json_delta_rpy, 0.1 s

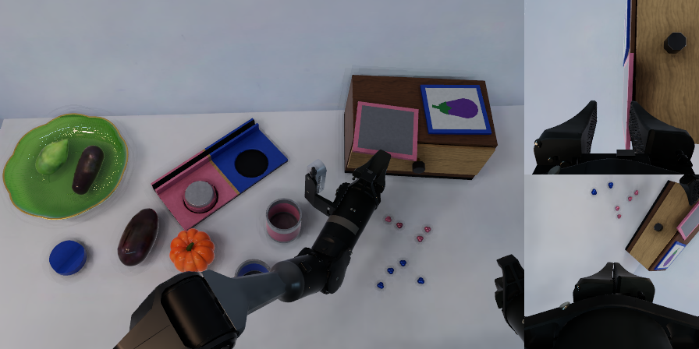R 192 -326 195, 66 -11 -75, 71 41 57, 0. L 419 -188 152, 85 -53 4, 3 -4 -100, 31. Camera 3 2 855, 49 1 -87, -1 -100 -2

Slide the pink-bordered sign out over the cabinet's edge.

{"left": {"position": {"x": 7.8, "y": -4.7, "z": -0.1}, "grip": 0.30}}
